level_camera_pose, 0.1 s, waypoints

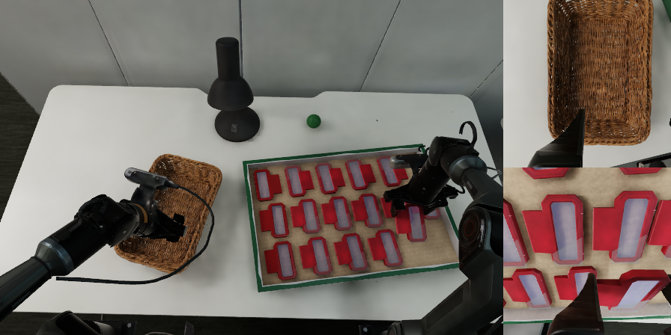R 402 791 296, 2 98 -18, 100 -1 5, 70. L -196 712 239, 8 95 31, 96 1 -28, 89. Camera 889, 1 89 46, 100 -1 0
R600698324502598482600499505070 L451678310508595531596501472089

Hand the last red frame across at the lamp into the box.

R608699314504595470599501514059 L451678310508595531596501472090
